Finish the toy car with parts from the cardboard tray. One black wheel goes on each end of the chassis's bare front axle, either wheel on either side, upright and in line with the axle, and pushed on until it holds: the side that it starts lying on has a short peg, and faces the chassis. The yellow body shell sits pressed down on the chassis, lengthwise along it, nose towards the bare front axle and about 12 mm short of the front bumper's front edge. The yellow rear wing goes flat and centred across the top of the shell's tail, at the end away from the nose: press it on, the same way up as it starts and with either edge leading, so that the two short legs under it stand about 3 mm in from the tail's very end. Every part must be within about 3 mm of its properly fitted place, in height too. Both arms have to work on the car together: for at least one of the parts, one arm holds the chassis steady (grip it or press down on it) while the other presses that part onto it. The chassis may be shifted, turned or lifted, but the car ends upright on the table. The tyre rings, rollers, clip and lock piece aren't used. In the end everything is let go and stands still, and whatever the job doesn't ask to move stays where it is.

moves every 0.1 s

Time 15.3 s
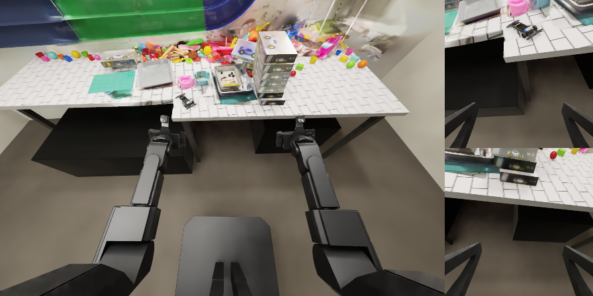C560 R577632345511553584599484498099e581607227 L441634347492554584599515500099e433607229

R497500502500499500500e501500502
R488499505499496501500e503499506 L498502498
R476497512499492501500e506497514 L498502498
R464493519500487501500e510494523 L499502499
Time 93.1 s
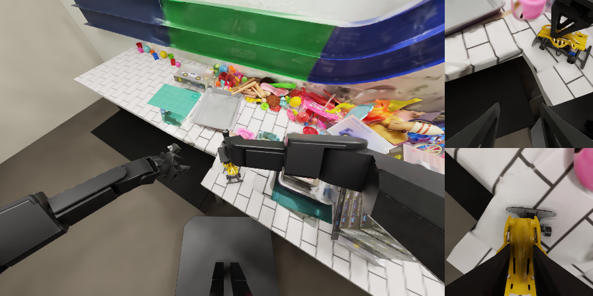C560 R509651323496599514597501524027e574575296 L463637312555570546565499424047e384571244

R505501497500506499490
R506501497501507499490
R503504497501505500490
R498506496
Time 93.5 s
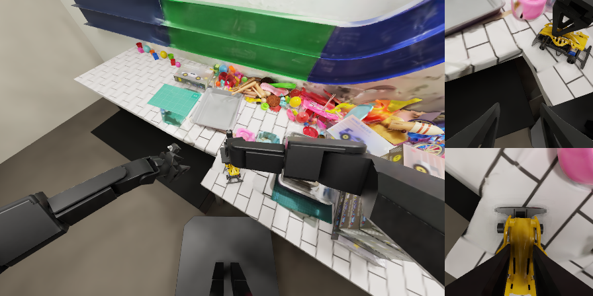C560 R511653323499599515599499516027e575577295 L463637312555570546565499424047e384571244

R498506497
R500505499
R501503500
hold
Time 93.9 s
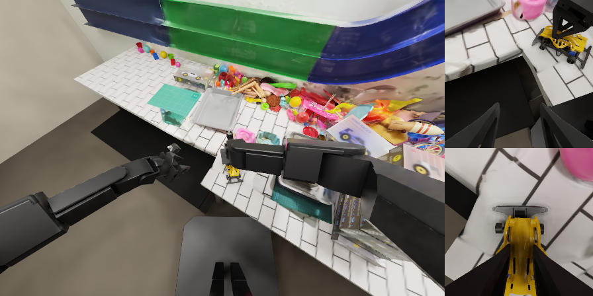C560 R512654323499599515599499516027e575578294 L463637312555570546565499424047e384571244

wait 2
R499501499
R499502499
R498504499
R497506499
R497507499
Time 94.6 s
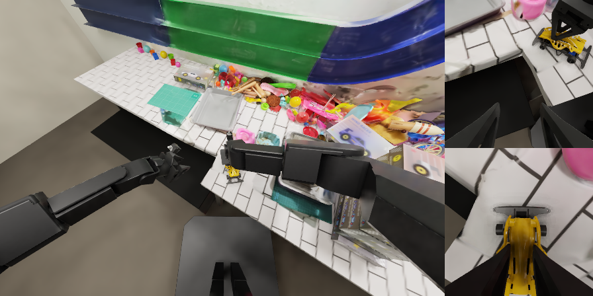C560 R511656323499599515599499516027e574579294 L463637312555570546565499424047e384571244

R498509499
R499509499
R500509498
R500508498
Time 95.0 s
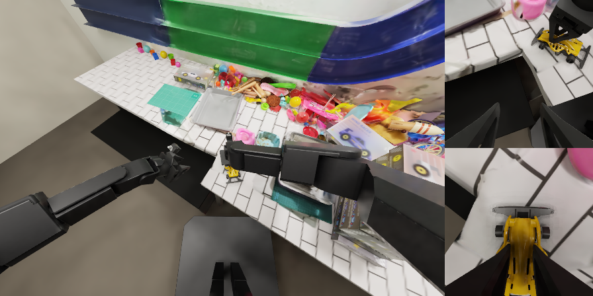C560 R511657323498599516599500516027e573580293 L463637312555570546565499424047e384571244

R501508497
R502508496
R502508496
R502508496
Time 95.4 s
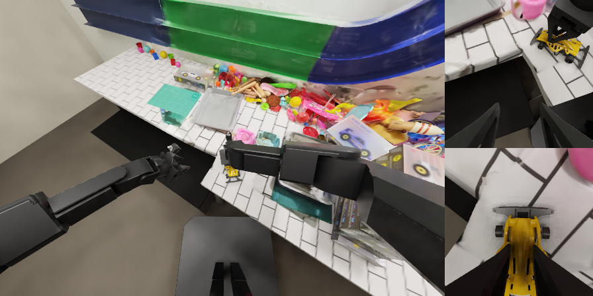C560 R510657324497599516599500516027e573580293 L463637312555570546565499424047e384571244

R503508495
R503508495
R503508495
R503508495
R503508495
R503505495
R503502495
R503502495499500499514
R502502495499499499512
R500501495499499500511
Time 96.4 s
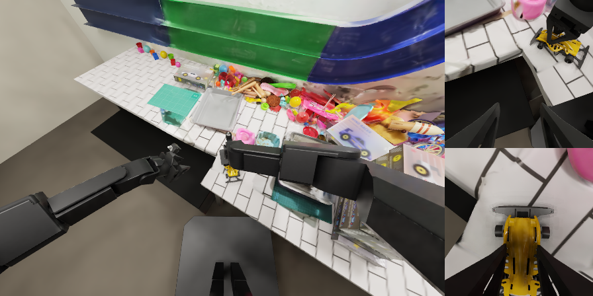C560 R510658324498599516599500515036e573580293 L463637312555570546565499424047e384571244

R499501496
R499501496
R499501496
R500501497
R500492498
R501484498
R506471501500496501500
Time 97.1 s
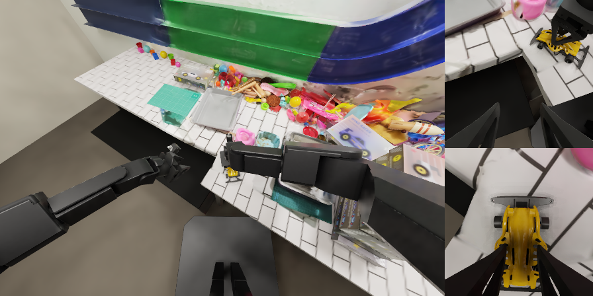C560 R511656321499599513599499516037e575578293 L463637312555570546565499424047e384571244

R513460506501494501500
R533464511502490500500
R547476507500485500500
R562487503499483498500
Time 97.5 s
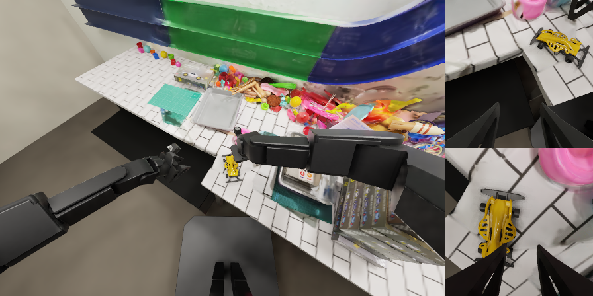C560 R525646322496599512595500532037e590568296 L463637312554570546565499424047e384571244

R567489504499483497500
R566488506499483498496
R565488508499482498500
R567489508499483497500
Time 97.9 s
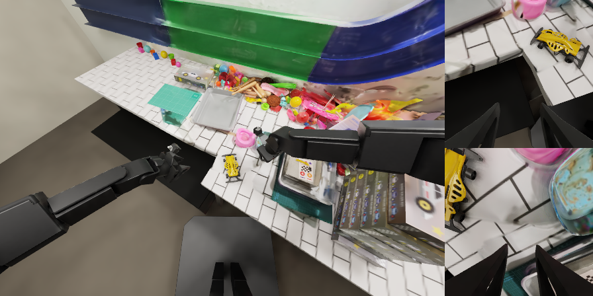C560 R550643322495600506582500557033e611554291 L463637312555570546565499424047e384571244

R568490508500484497500
R570492510500485497500
R575493512500486496500
R575493514500486495500
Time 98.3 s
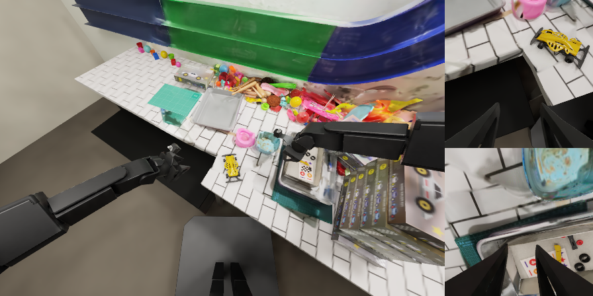C560 R574640321495600502562502578033e624543284 L463637312555570546565499424047e384571244

R575493514500487495500
R564501514500490496495
R555507512500493496495
R534520509501496497500
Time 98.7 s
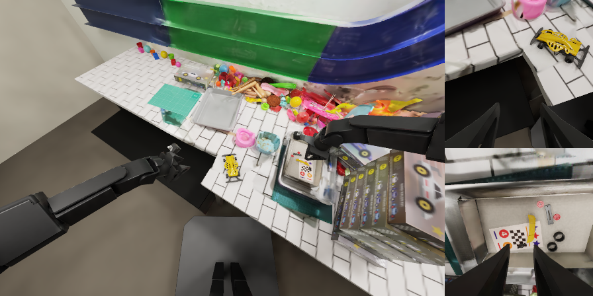C560 R596642323498600500548501588028e628537281 L463637312555570546565499424047e384571244

R519527509
R507526505
R502523500
R503510503
